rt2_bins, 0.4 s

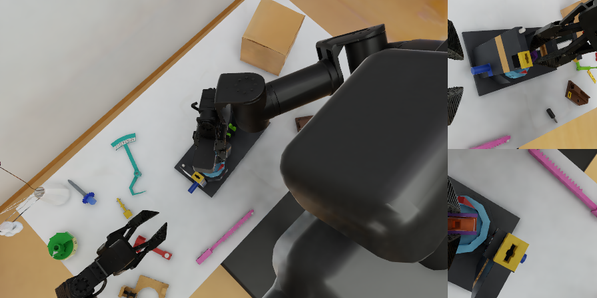R 275 38 142, -19 24 -95, 79 61 -1, 24. L 243 251 217, 1 -74 -68, -99 10 -13, 31. Camera 140 119 1049, 14 -14 -98, -70 -71 0

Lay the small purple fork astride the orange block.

0 128 128 127 128 128 128 221 128 128 128 128 128 128 172
